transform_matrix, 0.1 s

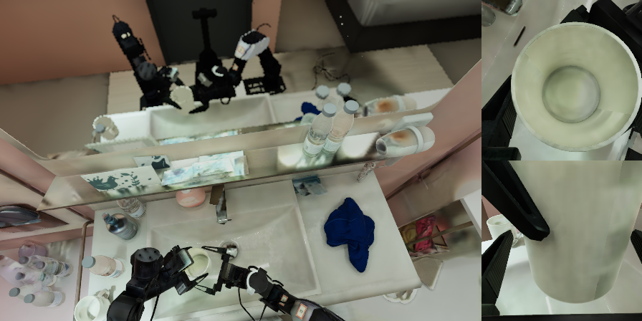R 316 134 224, 37 93 9, 93 -37 0, 101. L 321 139 262, 35 -68 -65, -89 -46 1, 80. Camera 207 24 1101, 45 -6 -89, -12 -99 0
right matrix: -0.033 0.930 0.365 0.316 -0.084 -0.367 0.927 0.134 0.996 0.000 0.090 0.224; gripper: 0.101
left matrix: 0.306 -0.887 0.346 0.321 -0.570 -0.461 -0.680 0.139 0.763 0.011 -0.647 0.262; gripper: 0.080

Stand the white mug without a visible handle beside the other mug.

right matrix: -0.036 0.928 0.370 0.311 -0.091 -0.372 0.924 0.117 0.995 0.000 0.098 0.230
left matrix: 0.324 -0.870 0.371 0.324 -0.564 -0.493 -0.663 0.172 0.760 0.005 -0.650 0.259; gripper: 0.039
